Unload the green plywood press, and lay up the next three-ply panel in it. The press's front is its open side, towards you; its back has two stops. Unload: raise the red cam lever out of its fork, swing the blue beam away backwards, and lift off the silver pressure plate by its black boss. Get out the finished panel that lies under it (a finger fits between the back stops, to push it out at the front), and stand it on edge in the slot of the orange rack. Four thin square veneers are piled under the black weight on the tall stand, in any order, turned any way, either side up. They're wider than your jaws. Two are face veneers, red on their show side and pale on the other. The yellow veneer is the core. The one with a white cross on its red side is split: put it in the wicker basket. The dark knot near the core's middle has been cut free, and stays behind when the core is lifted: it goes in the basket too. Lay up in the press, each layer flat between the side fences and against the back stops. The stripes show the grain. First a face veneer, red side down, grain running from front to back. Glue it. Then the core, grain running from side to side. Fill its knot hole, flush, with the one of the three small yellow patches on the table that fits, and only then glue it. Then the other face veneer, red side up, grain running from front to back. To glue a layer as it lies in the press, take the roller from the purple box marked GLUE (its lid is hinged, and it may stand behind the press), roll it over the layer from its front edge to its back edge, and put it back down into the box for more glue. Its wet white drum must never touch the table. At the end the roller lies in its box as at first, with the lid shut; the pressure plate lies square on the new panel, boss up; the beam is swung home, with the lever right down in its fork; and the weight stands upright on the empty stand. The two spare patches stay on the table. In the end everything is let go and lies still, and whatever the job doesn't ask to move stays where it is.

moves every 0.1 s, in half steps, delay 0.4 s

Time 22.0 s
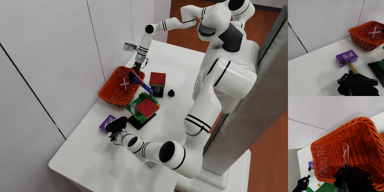C550 R479711451465583457552555565023e559624485 L462719371460571559583500556000e522621297

R500498496
R501498497
hold
R505492504
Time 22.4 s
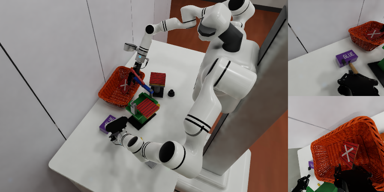C550 R480711450465583457551556565044e560624485 L462719371460571559583500556000e522621297

R509484511
R512470518
R518460520498502501500
R530436504487508509493
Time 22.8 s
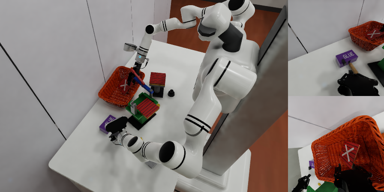C550 R480711449465582456551557565044e561624486 L462719371461571559583500556000e522621297

R543418490478514514493
R563428477475516516500
R577442466473518517500e643544528
R588466449473518517500e649560497
